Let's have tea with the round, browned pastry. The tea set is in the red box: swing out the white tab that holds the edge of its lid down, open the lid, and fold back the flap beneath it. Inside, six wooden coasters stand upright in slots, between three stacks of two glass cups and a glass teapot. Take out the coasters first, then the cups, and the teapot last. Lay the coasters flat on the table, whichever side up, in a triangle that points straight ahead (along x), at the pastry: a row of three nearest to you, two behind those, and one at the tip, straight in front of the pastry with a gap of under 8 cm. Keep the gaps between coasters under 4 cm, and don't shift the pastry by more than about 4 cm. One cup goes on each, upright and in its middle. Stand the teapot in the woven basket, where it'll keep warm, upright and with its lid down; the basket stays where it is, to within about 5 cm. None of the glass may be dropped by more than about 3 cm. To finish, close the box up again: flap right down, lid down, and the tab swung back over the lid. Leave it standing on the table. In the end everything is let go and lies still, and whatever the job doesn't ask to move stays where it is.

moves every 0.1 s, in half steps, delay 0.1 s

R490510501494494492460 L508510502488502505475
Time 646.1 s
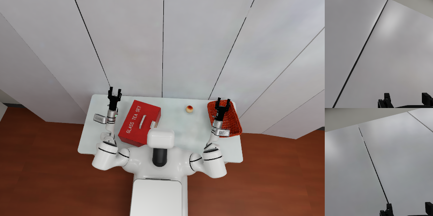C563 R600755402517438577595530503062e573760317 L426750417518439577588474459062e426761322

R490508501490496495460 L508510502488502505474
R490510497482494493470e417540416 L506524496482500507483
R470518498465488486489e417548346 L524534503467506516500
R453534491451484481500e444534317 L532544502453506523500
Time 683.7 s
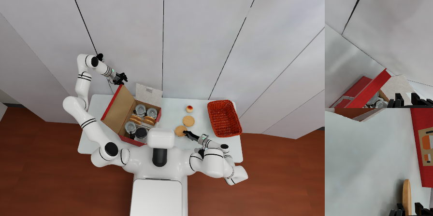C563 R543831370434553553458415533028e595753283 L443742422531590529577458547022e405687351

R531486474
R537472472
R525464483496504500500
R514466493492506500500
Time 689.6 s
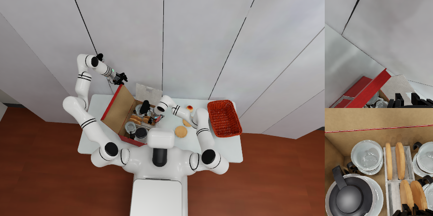C563 R479804384470595510532500595007e551726353 L443742422531590529577458547022e405687351

R502410504
R506414504
R526432507506492500494
R547450511512486501494
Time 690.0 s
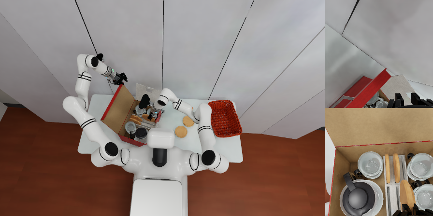C563 R480787384470595511529498596007e556719355 L443742422531590529577458547022e405687351

R585470519516482505494
R610478526520478507494
R630504533522478505494
R630522533522478507494
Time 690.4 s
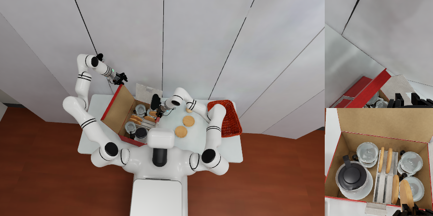C563 R496783388464592518514487598007e572720353 L443742422531590529577458547022e405687351

R630548527520480507494
R623564523520482505494
R619574511522482505494
R616576504526482505494
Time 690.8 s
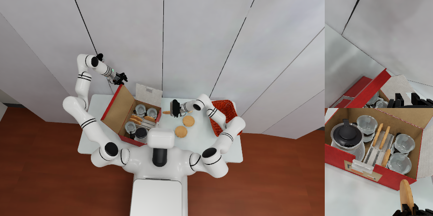C563 R522793394456585527494466594007e597729335 L443742422531590529577458547022e405687351

R617578486528486502494
R615576472532488502494
R610570452536488500494
R609564438538490498494
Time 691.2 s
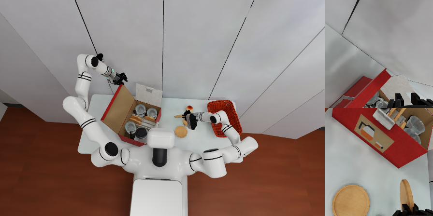C563 R541806391451577540481446582007e608736313 L443742422531590529577458547022e405687351

R598554424540494498494
R565532448522504501494
R549528447518504501494
R538512466524498499494
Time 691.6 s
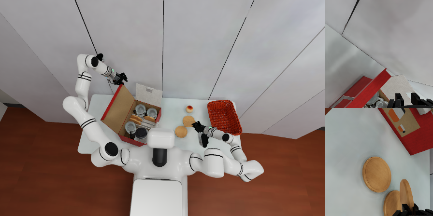C563 R558814380450567555474428564007e608740285 L443742422531590529577458547022e405687351

R545528445522502501494
R543520444534496498494
R533534448522500501494
R510534467512502505494
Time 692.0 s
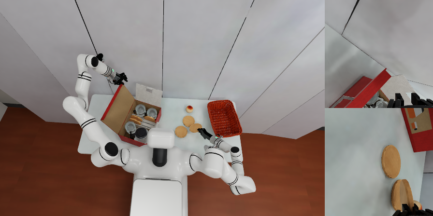C563 R569820369451556566467417546007e597747271 L443742422531590529577458547022e405687351

R499534490508502504494
R498542496
R492522502
R494502506
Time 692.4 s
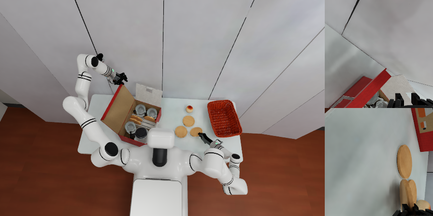C563 R569827368451553569469415543007e591752271 L443742422531590529577458547022e405687351

hold
hold
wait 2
R500512498500500500522
R502526496500500500522
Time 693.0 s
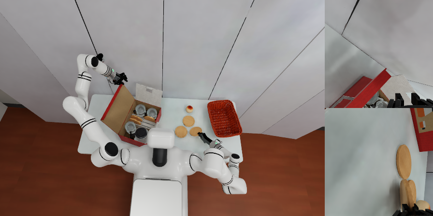C563 R569828368451553569469415543010e590753272 L443742422531590529577458547022e405687351

R509522485500500500517
R515506477
R522486469
R528474462
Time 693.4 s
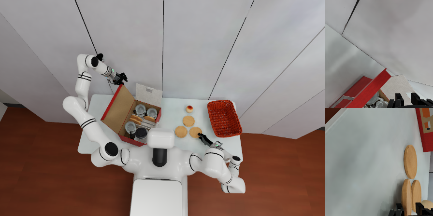C563 R571830364450553569468415542027e590752272 L443742422531590529577458547022e405687351

R519468477496502502500
R505470490492502502500
R479482517482504501500
R464496534472508502500
